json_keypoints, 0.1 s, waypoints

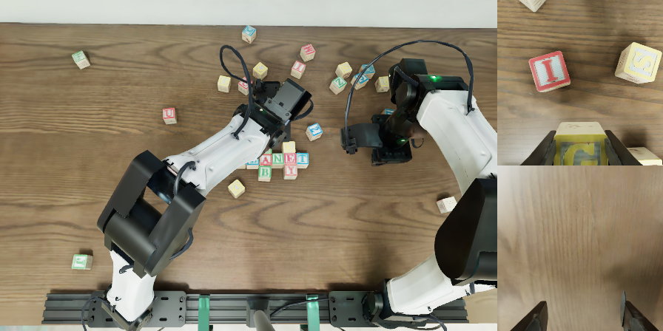R 328 -264 97, -3 -1 -100, 100 1 -3, 45. L 410 -21 75, 50 -4 -87, 0 -100 5, 29. Camera 62 34 787, 32 -2 -95, 0 -100 2
{"right": {"points": [332.0, -263.7, 217.3, 295.4, -264.8, 98.5, 360.3, -264.1, 96.3]}, "left": {"points": [350.4, -16.3, 179.3, 410.0, -45.7, 76.3, 409.8, 3.7, 74.0]}}

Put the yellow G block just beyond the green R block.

{"right": {"points": [332.6, -265.1, 228.6, 300.5, -265.0, 108.4, 366.3, -264.6, 108.8]}, "left": {"points": [350.9, -18.0, 178.6, 411.7, -41.9, 76.1, 411.8, -2.8, 74.5]}}
